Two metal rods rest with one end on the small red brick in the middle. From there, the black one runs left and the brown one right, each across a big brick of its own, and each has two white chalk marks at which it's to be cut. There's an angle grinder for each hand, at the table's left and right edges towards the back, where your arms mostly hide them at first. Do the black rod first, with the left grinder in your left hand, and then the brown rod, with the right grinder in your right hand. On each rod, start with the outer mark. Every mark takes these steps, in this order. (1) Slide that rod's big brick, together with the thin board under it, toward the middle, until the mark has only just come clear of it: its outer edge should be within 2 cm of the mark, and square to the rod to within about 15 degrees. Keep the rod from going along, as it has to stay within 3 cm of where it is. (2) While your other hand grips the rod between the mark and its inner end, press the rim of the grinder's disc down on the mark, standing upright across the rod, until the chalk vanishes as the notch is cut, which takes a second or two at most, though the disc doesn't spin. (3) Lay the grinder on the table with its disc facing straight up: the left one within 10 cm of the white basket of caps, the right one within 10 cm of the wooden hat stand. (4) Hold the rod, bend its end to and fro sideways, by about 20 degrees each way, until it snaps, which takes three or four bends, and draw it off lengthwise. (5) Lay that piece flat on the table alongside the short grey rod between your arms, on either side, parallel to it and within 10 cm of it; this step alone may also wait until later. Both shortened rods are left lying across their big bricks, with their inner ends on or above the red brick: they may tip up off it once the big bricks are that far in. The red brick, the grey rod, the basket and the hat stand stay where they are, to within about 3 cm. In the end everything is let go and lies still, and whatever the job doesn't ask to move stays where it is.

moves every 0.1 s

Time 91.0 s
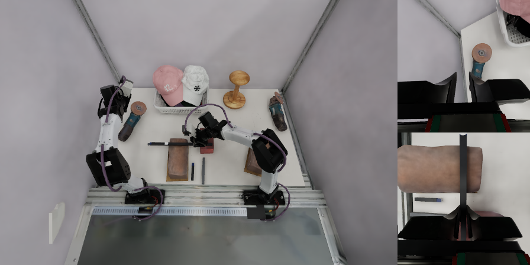C559 R493721363428569499499500600014 L397682408481552583588547490030

L503540489486501504515
L504547488485501504511
L503539490487501504500
L503540489486501504515
L503539488486501504515
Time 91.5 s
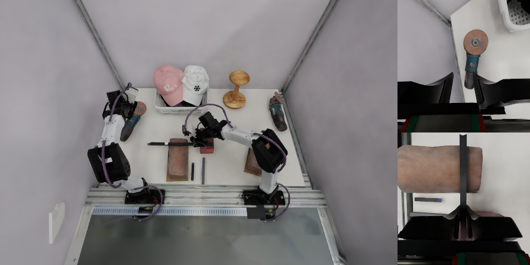C559 R493721363428569499499500600014 L398695405482564575588545483052

L504545487485502504511
L503538488487502504500
L502540487486502504514
L503539488486502504514
L503542487485502504511
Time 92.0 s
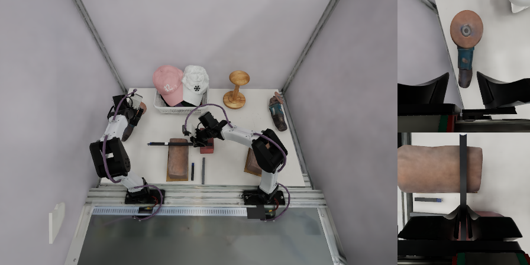C559 R493721363428569499499500600014 L400709402483574565588542476071

L503537488487502504500
L503534487488502504515
L502526489490502504515
L502523490490502504511
L501522491491502503500
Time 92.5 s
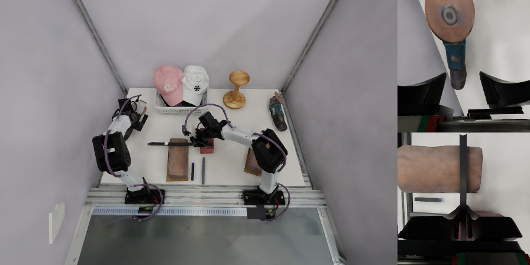C559 R493721363428569499499500600014 L401720399483581556588538471086

L501520491491502503500
L501517491493502503500
L501515491493502504500
L501514491493503504500
L501514492493503504500
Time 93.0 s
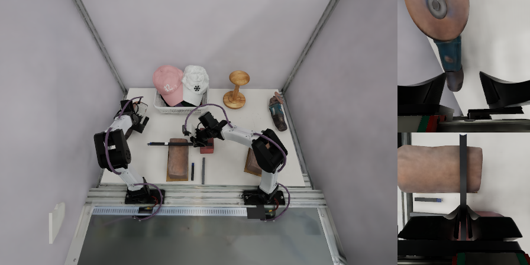C559 R493721363428569499499500600014 L401725398483584552588537469086

L501514492493503503500
L501511492494502503500
L501508492495502503500
L501507493496502503500
L501507493496502503500
L501507493496502503500
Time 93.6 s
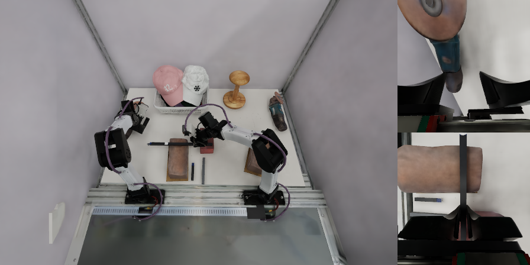C559 R493721363428569499499500600014 L401727398483584551588537468086

L501507493496502503500
L500507493496502503500
L500506493496501502500
L500505494497501500500
L500505495
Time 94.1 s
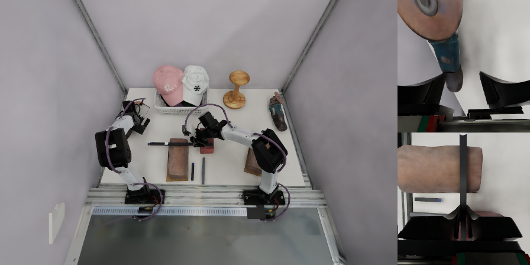C559 R493721363428569499499500600014 L401727398481584550586539466086

L501505495
L501504495
L502504495
L502504495
L502504496
L502504496
L502504496
L503504496
L502504496
L502484496
L502465497500500500500
L499453502503500501500
L494441511509498502500
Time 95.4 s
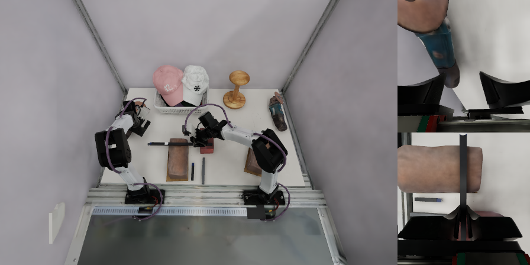C559 R493721363428569499499500600014 L402727392483589542586534461086

L488439526518498504500
L486442534522498505500
L486451534522498505500
L485457535522498506500
L484457536523498506500
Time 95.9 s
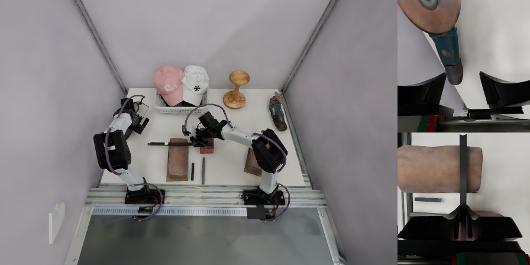C559 R493721363428569499499500600014 L401722395482587546585537463086

L484458536523498506500
L483460534522498506500
L485463529520498506500
L487465526518499505500
L489465523516499505500
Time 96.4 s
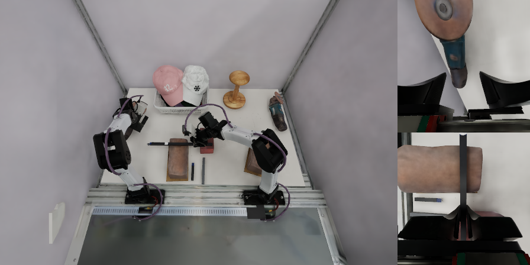C559 R493721363428569499499500600014 L400721398480583552585541467086

L489464522515499505500
L490464521515499505500
L490465521515499505500
L490466520514499504500
L492470517512499504500
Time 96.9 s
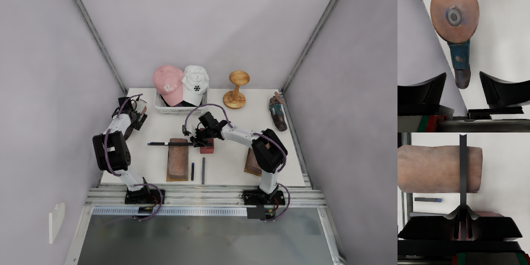C559 R493721363428569499499500600014 L398717401479579558584545470086

L494478513509499503500
L496487510505499502500
L498493507
L500497503
L501501501
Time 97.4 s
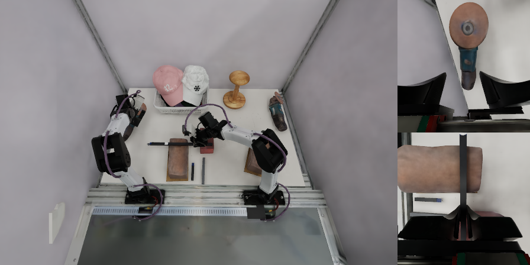C559 R493721363428569499499500600014 L397711404476574563583549474086

L502504498
L502505498
L502505498
L502505498
L502505498
L501505498
L501504498
L500504498
L501519499
L500534500
L500537500500500500500
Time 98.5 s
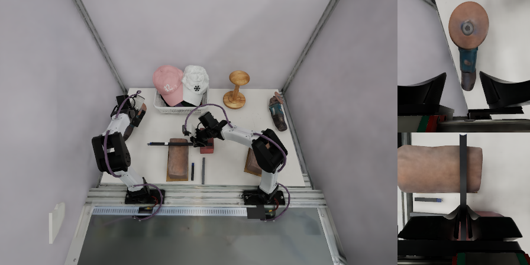C559 R493721363428569499499500600014 L397714405476574563583549474086

L497546503
L494544509
L490540519
L487540520
L487532516
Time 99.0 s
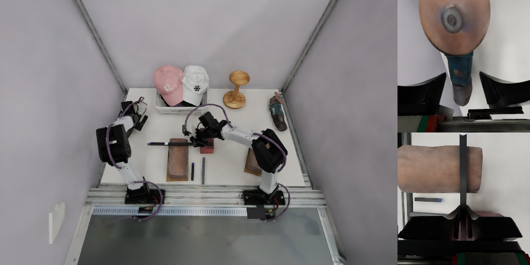C559 R493721363428569499499500600014 L395731408476576561584548474086

L490521514
L494508512504501501460
L496506508503502501460
L497505505501502500460
L501507503501502498460
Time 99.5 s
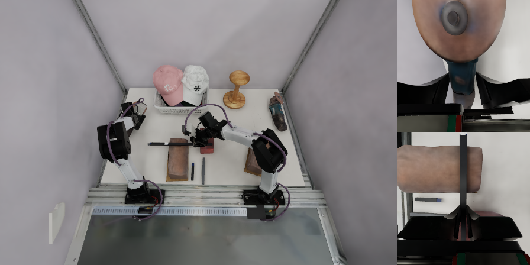C559 R493721363428569499499500600014 L392733410474574562583550476064

L501507503501502498460
L501507503501502498460
L497486515508502501490
L493465527515502504490
L489444537522501507490
L486423546529501509490
L486424545529501509490
L486425545529501509490
L486425545529501509490
L486425544529501509490
L486425545529501509490
L486425545529501509490
L486426544528500509490
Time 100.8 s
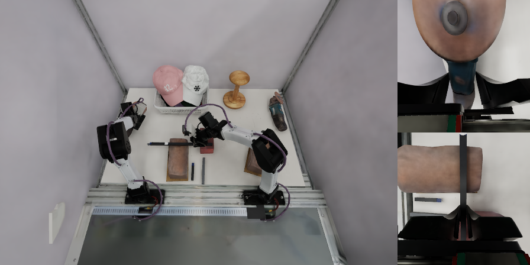C559 R493721363428569499499500600014 L393732411476574563583550474064

L487427543528500509490
L487430540527498509490
L486417540530498509490
L488426532528497508490
L487414532530497508490
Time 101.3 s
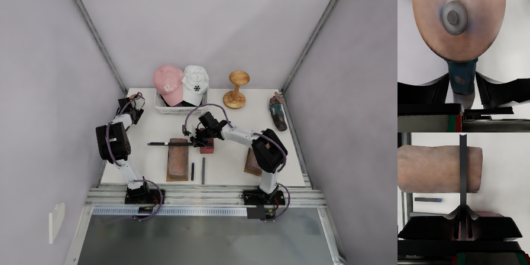C559 R493721363428569499499500600014 L391722417474566571581555479064

L488424528527497507490
L492428521520497499490
L496431514514498491490
L501435504508498484490
L507440496505498479490
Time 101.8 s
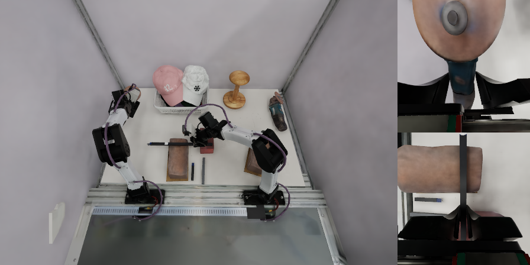C559 R493721363428569499499500600014 L389708420477564573585550482064

L514451489502499476490
L520463484499500474490
L525478481496501472490
L529488479494501470490
L531494477493501469490
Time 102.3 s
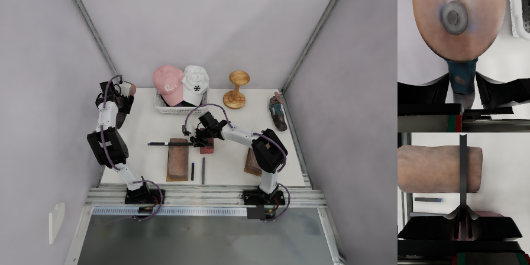C559 R493721363428569499499500600014 L392699413492575566595526482064

L532497477493500469490
L534498476493500468490
L536500476492500467490
L539500474491500465490
L542500472490500464490
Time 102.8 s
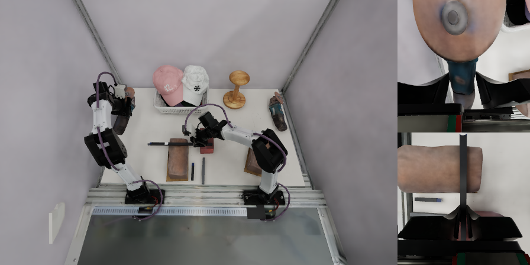C559 R493721363428569499499500600014 L397699403509582557599500484064

L545500471489500462490
L547502468488500461490
L544502475490501466490
L544501475490501465490
L544500476490500465490
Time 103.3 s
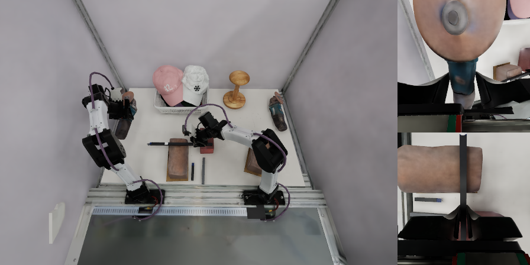C559 R493721363428569499499500600014 L402699396524583550597480488064

L545498476490500464490
L543498479491500467490
L543498479491500468490
L544497480491500468490
L544497480491500467490
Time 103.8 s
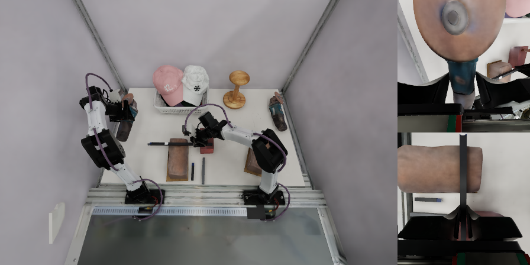C559 R493721363428569499499500600014 L404698393531582548595470490064

L544497479490500466490
L545496478489500466490
L545496477489499465490
L545496478489499466490
L543496481490500468490
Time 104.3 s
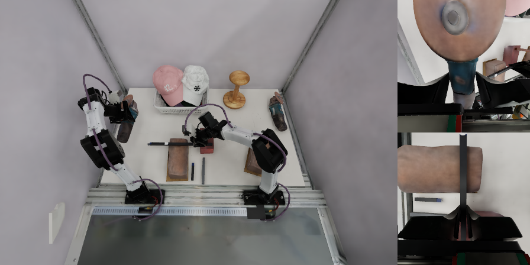C559 R493721363428569499499500600014 L405698390536581546593464492064

L542497483491500469490
L542497484491500470490
L542497484491500470490
L541497484491500470490
L540497485492501471490
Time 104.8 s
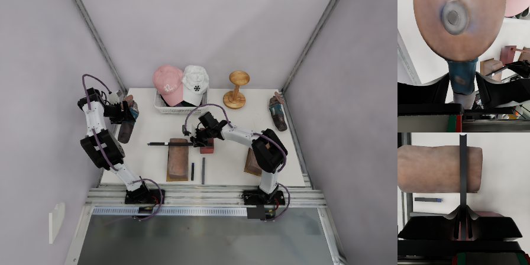C559 R493721363428569499499500600014 L407697389539580545591459494064

L537497486493501474490
L533498489494502477490
L529499491496503480490
L525500494497503482490
L521499496499503485490
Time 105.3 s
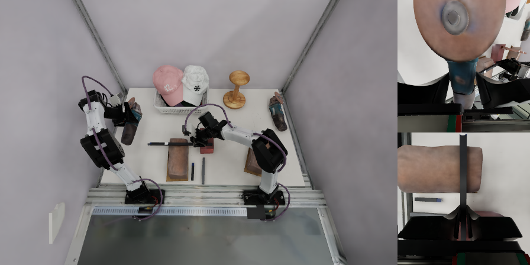C559 R493721363428569499499500600014 L412698386548578540585448498064

L517496499501502488490
L513492501503502491490
L510490502504502493490
L508491502503501495490
L506493501503501496490
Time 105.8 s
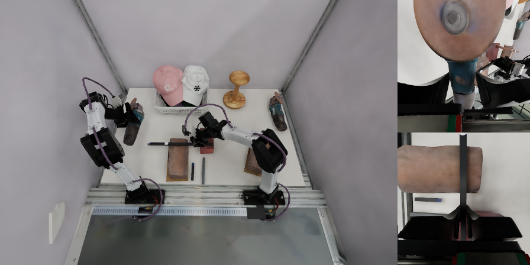C559 R493721363428569499499500600014 L414698386554575540582442498064

L504494501502501497490
L504494501502501498490
L504495501502501498490
L503495501
L503495501502501498490
L503495502502501498490
L503495502502501498490
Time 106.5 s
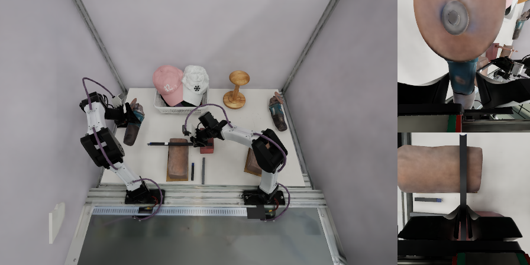C559 R493721363428569499499500600014 L415698386554574539581442498064

L503495502503501498490
L502495502503501498490
L503495502503501498490
L503495502503501498490
L515493493501499492490
L526492484498498486490
L534491478497498483490
L541487471495496479490
L545482468495495477490
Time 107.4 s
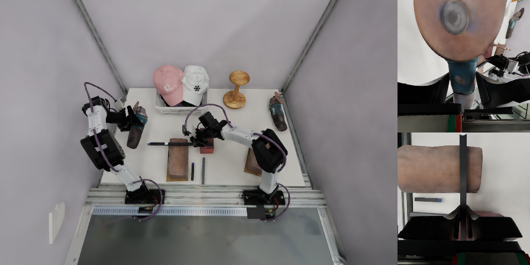C559 R493721363428569499499500600014 L420699381561570538575434501064

L544480470496495477490
L547479471496495475490
L548480471495495473490
L547482473494496473490
L548482472493496472490
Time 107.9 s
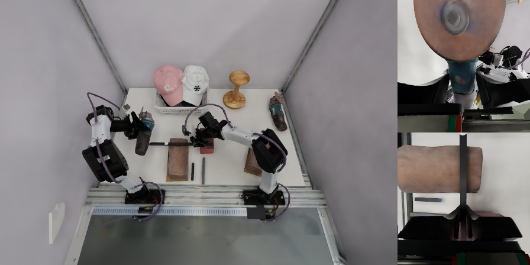C559 R493721363428569499499500600014 L433695370571559539561421508064

L548480472493496471490
L546480473494496471490
L546480471494496469490
L546480470494497468490
L542482473494498469490
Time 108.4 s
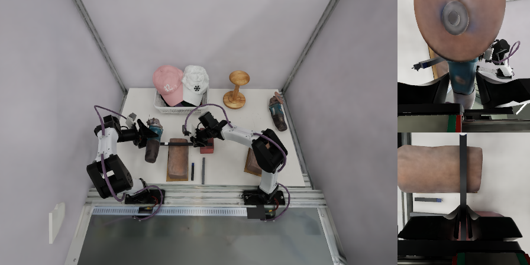C559 R493721363428569499499500600014 L447693358579546540545412514064

L539484474495499473490
L535485477496500476490
L533488477498501478490
L531490477498502480490
L523490485498502482490
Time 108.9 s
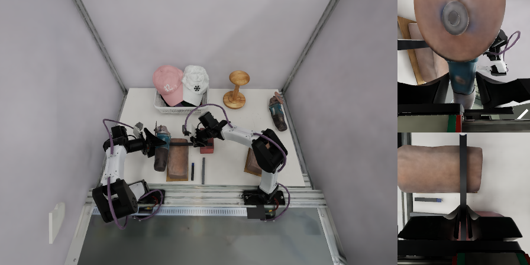C559 R493721363428569499499500600014 L458693348583537541534407517064

L520491488499502483490
L517491491500502485490
L518494490501503486490
L515492492501504488490
L513492495501504489490
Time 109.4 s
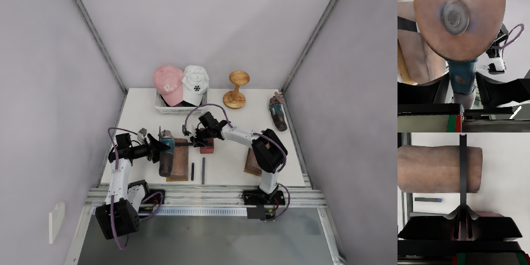C559 R493721363428569499499500600014 L463694342584532543527406518064

L510492498502503490490
L510494499503503491490
L511494498504503492490
L510494499504503493490
L509494500504503494490
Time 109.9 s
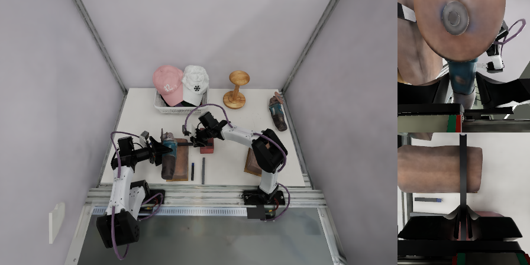C559 R493721363428569499499500600014 L466694339586529543523404519064

L507494503504502495490
L505495506504502496490
L503495509504502496490
L501496511505501497490
L500497511505501497490
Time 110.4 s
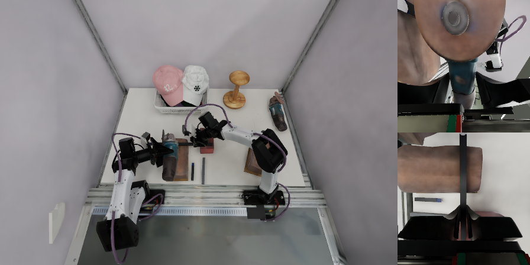C559 R493721363428569499499500600014 L468693338587527542521404519064

L501497510505501498490
L501496510506502498490
L500494509507502499490
L500492508509502499490
L500492505510502499490
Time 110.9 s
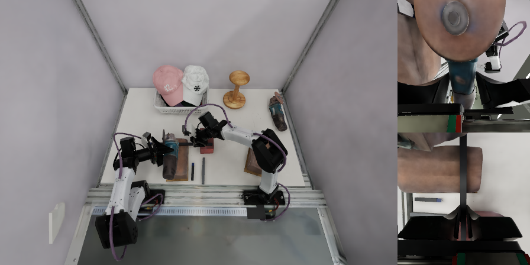C559 R493721363428569499499500600014 L468694340587527541519404522064

L500491503509502499490
L500493501507502499490
L501494499505502499490
L501494498504502499490
L502495497503502499490
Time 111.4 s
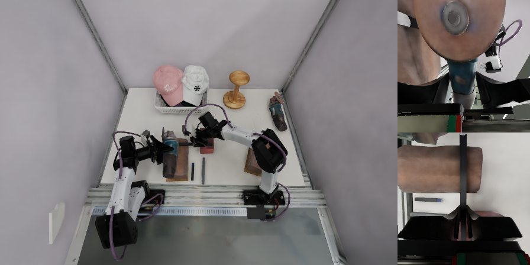C559 R493721363428569499499500600014 L467693341587525543520403516064

L501496496502502499490
L501496496
L501497497
L502498496
L502498496
L501498497
L501498497
L501498497
L501498497
L501498497
